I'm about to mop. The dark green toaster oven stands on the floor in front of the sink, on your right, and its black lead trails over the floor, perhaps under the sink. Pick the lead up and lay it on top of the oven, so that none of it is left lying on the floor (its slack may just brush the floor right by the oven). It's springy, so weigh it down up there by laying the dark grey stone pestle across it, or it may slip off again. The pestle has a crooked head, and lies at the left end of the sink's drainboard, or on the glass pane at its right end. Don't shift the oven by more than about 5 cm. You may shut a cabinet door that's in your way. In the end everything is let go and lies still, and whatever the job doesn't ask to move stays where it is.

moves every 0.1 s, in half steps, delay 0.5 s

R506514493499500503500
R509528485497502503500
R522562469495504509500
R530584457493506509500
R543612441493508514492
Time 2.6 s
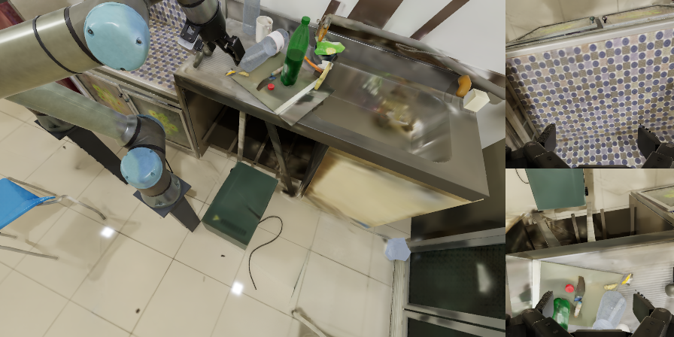C563 R490595392525588540417499555088 L338597492525589538417500556088

R546626434491510515492
R549638428490510517489
R549638428488510518500
R549636428490510517493
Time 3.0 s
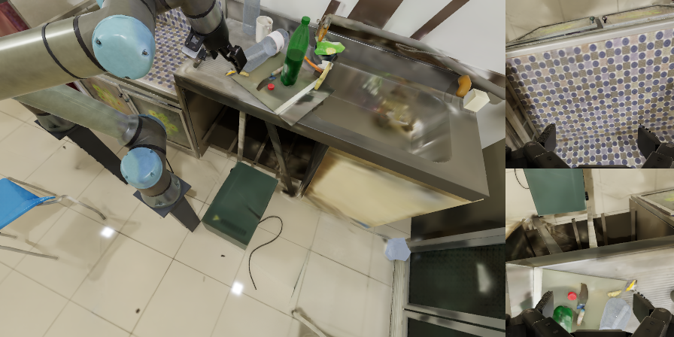C563 R492602389523590538417498556088 L338597492525589538417500556088

R549636428490510517500
R548636431490508517493
R549636430490508517500
R549636430490510517493
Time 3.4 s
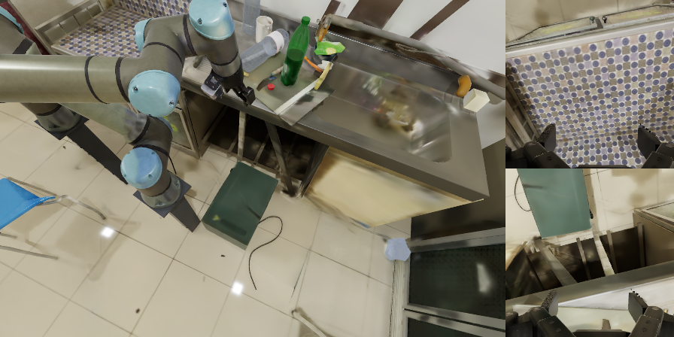C563 R500625377516594531421493561078 L338597492525589538417500556088

R549636428490510517500
R547636429490510517493
R547636429490510517500
R547638429490510517493
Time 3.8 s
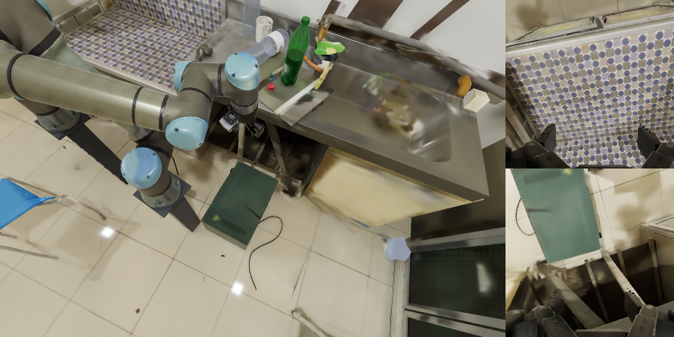C563 R509650364508597524426489567071 L338597492525589538417500556088

R547636429488510518500
R549636428490510517493
R549634430490510517500
R549636430490508517493
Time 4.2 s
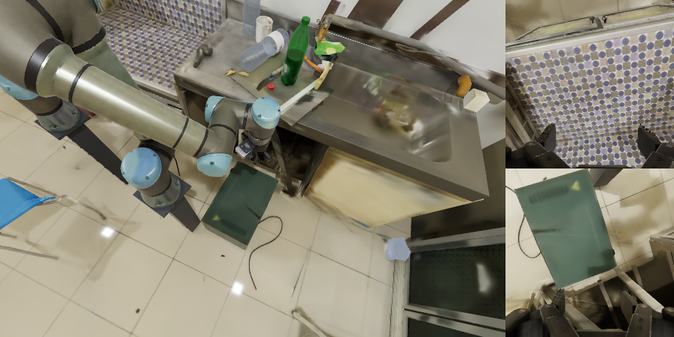C563 R518674351498598517432486572064 L338597492525589538417500556088

R549634430489508515500
R549636428489510515493
R547636429490510517500
R547638429490510517493
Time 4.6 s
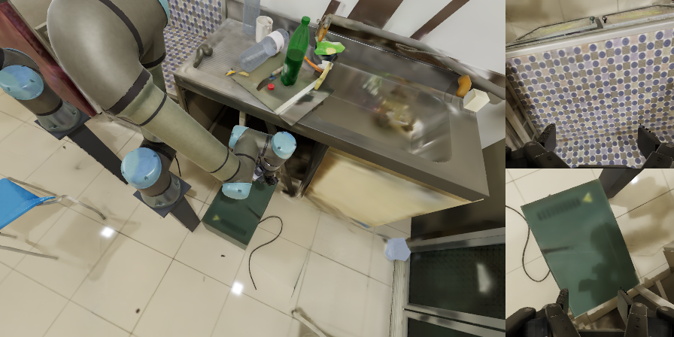C563 R527699338488599511438484577056 L338597492525589538417500556088

R548636431490510517500
R546636432489510515494
R546638432488510518500
R539640432488510518495
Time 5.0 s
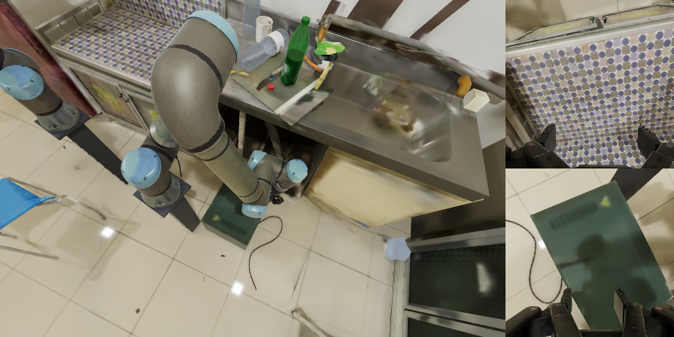C563 R535724326479598505444483581049 L338597492525589538417500556088

R538642433490510517500
R530644436490510517500
R525646440490508517500
R516648444488508518500
